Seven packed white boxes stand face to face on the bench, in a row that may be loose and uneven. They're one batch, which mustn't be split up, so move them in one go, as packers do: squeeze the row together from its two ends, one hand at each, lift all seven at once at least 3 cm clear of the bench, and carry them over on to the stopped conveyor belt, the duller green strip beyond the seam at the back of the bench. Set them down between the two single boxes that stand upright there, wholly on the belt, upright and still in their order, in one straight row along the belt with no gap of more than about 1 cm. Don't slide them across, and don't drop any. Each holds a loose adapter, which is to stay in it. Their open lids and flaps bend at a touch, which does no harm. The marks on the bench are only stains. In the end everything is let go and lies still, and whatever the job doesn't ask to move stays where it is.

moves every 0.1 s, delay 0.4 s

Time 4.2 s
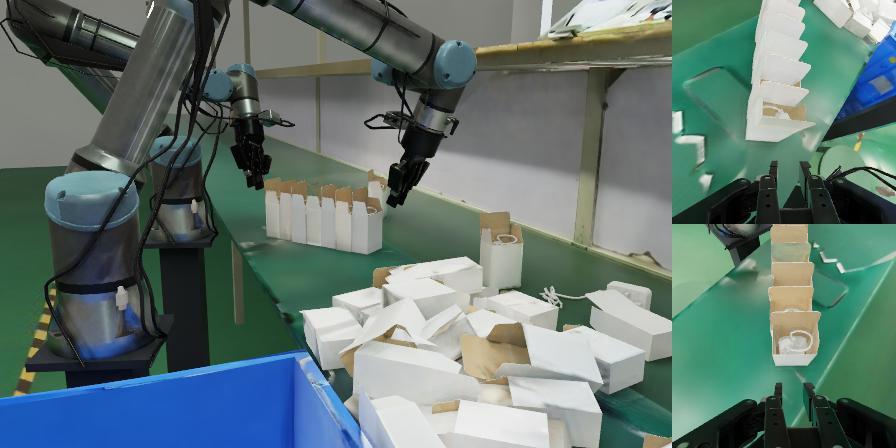C513 R529563561468592522556500583026 L448563615515586452448465422026

R482550515 L520549489
R482535514 L518534488
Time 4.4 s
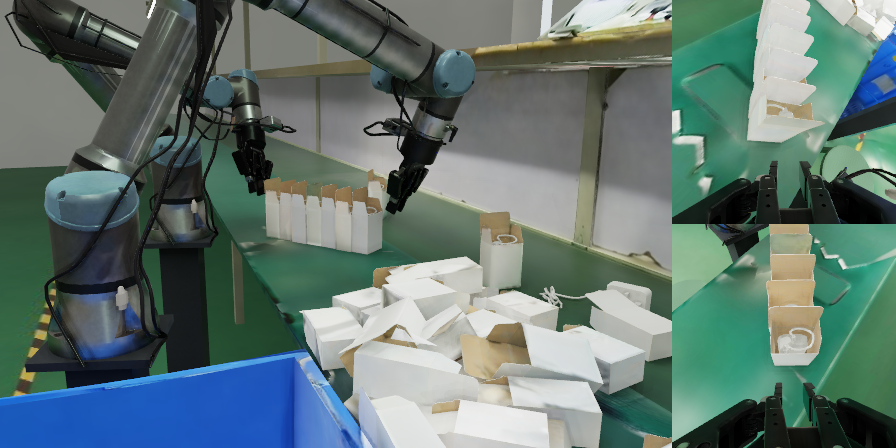C513 R529567562468592522556500583026 L449567615515586452448465422026

R482522512 L517521489
R485512509 L513512490
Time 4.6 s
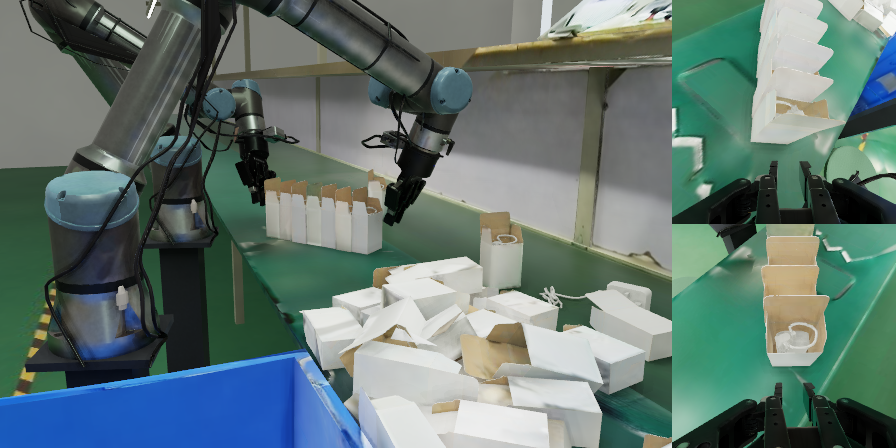C513 R528574563468592522556500583026 L451574615515586452448465422026

R488506507 L511506492
R490503505 L509503494
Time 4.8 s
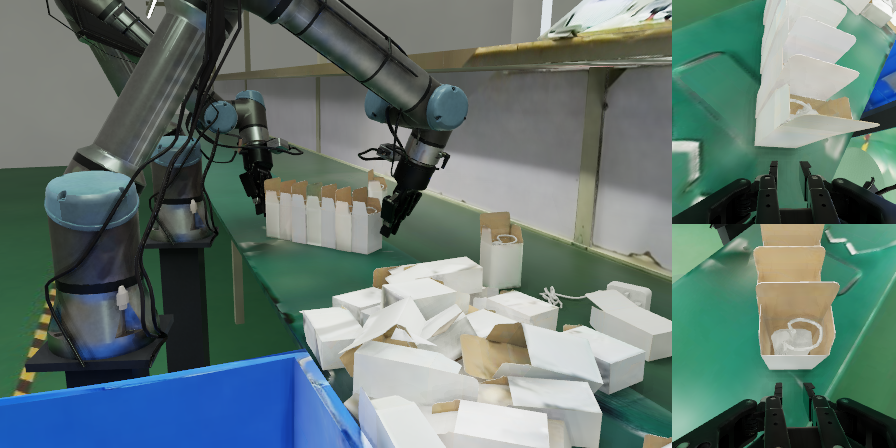C513 R526581565468592522556500583026 L454581614515586452448465422026

R492502505 L507501495
R493501504 L506500496
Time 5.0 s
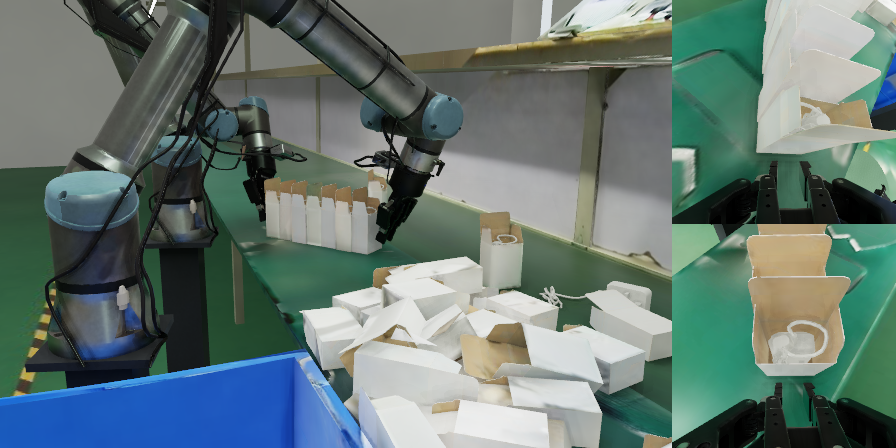C513 R524583566468592522556500583026 L455583612515586452448465422026

R494500503 L505500496
R494500503 L504500497
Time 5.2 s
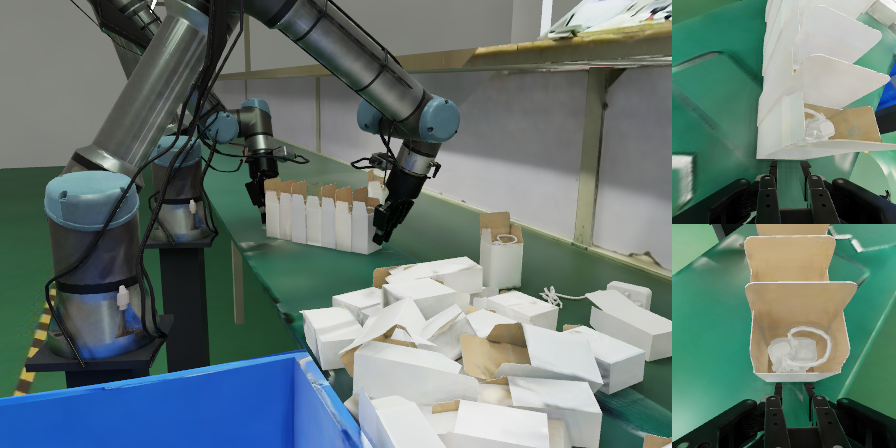C513 R522585568468592522556500583026 L457585611515586452448465422026

R495499502 L504499498
R495499502 L504499498
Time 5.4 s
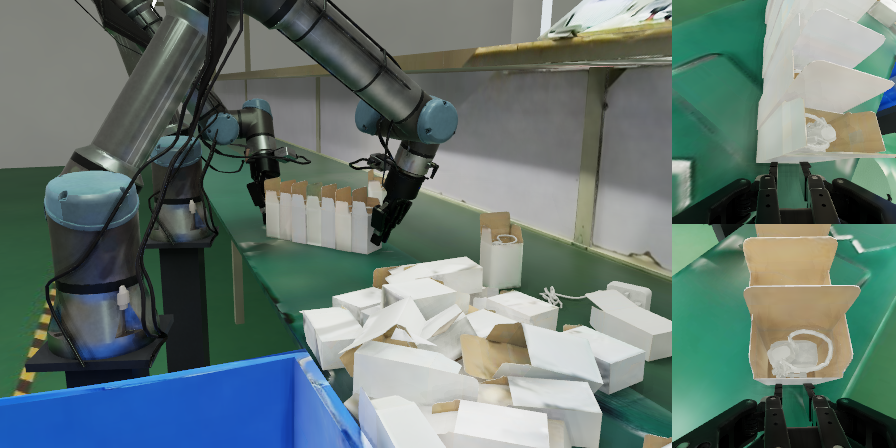C513 R521585568468592522556500583026 L458585611515586452448465422026

R495499502 L503499498
R495499502 L504499498
